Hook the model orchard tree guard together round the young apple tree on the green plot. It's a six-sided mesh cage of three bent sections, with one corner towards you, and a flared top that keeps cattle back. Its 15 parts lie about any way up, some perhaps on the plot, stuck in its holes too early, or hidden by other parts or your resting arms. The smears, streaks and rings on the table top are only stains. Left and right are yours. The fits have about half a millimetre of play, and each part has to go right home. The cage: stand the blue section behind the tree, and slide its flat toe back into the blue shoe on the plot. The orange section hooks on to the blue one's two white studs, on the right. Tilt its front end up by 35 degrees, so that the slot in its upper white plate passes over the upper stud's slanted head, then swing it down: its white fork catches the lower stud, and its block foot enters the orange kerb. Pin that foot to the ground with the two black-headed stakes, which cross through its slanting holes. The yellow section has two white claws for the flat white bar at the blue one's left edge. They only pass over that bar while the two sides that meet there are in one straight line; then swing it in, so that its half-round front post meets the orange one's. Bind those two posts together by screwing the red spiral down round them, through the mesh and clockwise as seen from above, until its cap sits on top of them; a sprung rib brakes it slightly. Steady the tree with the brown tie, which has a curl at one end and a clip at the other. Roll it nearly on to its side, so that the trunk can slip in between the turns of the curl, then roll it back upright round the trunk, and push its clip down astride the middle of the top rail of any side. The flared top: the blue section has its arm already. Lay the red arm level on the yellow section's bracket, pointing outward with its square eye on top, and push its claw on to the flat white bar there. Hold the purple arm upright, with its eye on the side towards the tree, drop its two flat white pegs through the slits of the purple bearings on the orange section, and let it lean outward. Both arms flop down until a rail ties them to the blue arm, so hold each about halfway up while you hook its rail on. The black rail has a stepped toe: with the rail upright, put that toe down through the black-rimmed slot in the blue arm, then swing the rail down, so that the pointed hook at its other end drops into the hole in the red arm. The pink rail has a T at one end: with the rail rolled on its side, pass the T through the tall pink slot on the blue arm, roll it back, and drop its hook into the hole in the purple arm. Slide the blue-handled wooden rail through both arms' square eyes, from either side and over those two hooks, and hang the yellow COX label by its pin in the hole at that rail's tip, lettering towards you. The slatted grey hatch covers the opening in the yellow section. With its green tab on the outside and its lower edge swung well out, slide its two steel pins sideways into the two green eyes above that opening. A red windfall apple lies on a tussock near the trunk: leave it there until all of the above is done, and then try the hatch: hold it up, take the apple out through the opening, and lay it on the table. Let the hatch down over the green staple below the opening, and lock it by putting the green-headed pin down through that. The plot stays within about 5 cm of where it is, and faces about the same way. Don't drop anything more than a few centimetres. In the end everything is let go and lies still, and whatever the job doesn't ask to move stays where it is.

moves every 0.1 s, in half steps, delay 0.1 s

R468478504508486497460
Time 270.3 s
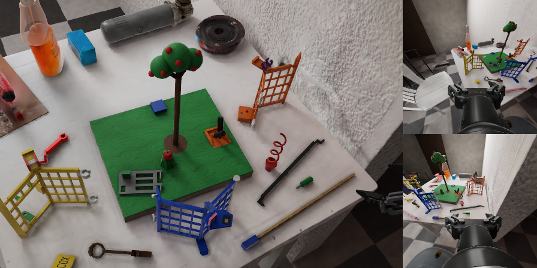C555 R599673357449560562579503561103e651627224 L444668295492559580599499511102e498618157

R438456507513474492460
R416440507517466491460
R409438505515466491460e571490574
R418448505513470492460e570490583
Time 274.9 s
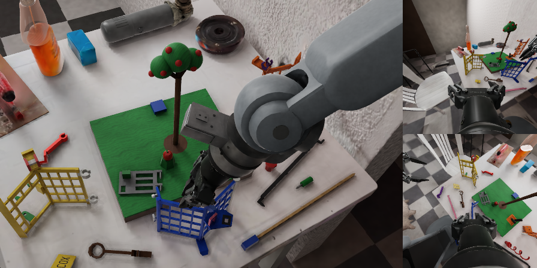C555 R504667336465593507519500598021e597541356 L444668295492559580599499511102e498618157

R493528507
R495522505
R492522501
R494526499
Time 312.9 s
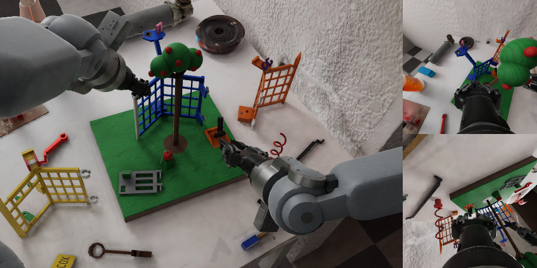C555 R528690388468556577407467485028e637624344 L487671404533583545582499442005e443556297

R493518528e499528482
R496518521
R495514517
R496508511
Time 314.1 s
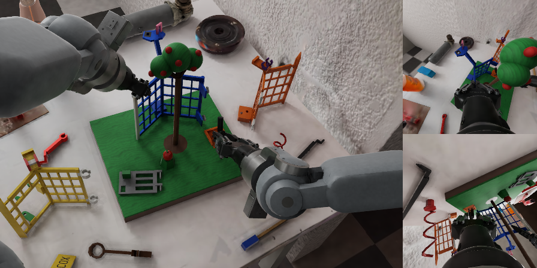C555 R526695396469555577407468485023e636630340 L487671404533583545582499442005e443556297

R498502500502500500472
R500502498500500500482
R500502498500500500487
R500502500500500500487
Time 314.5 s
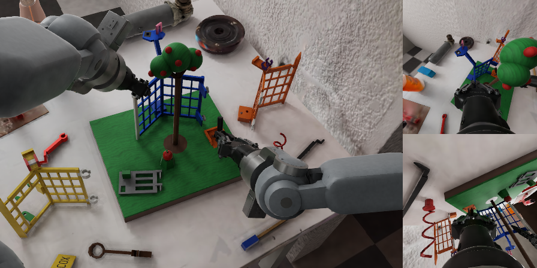C555 R526695396469555577407468485014e636631339 L487671404533583545582499442005e443556297

R500502500500500500487
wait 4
R504498497
R505494495
R505490493
R500500500
R500500500
hold
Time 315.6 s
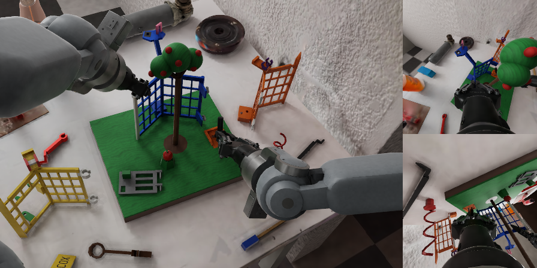C555 R526695395469555578407468485014e636631339 L487671404533583545582499442005e443556297

hold
hold
L500502500498500498514
L500502500498500498507
L500506498
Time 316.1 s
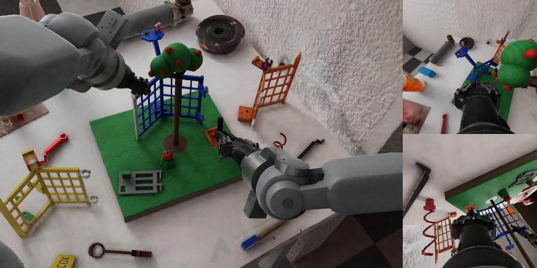C555 R526695395469555578407468485014e636631339 L486669405534582546582499442013e443556297

L504518489
L502518487
L502518487
L502518487
L502518487
L502518487
L502518487
R500498500 L502518489
R500494500 L502518489
R502492498 L502518487
R502490498 L502518487
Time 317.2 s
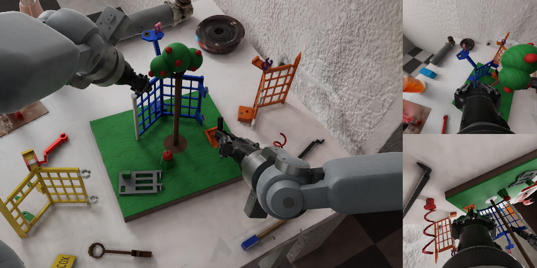C555 R526694395469555577407468485014e636631339 L487669405534582546582499442013e443556297

R504488497 L502518487
R504486497 L502518487
R504486497e508506490 L502518487
R502490498e506508489 L502518487
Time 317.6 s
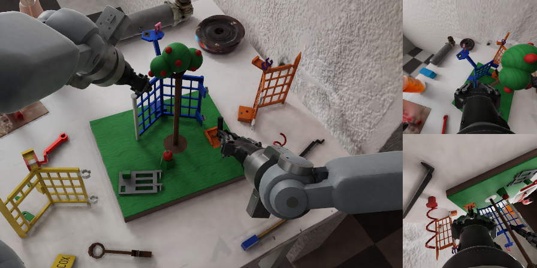C555 R527692394469555577406468485014e638630339 L487669405534582546582499442013e443556297

R502492498 L502518487
R502490498 L502518487
R504488497 L502516487
R502490498 L502518487
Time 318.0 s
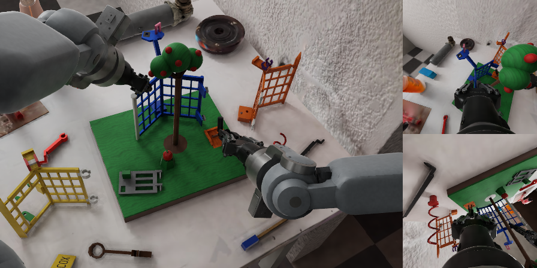C555 R528690393469555577406468485014e639631338 L487669405534582546582499442013e443556297

R502490498 L502518487
R502488498 L502518487
R504486497 L502518487
R502488500 L502518487
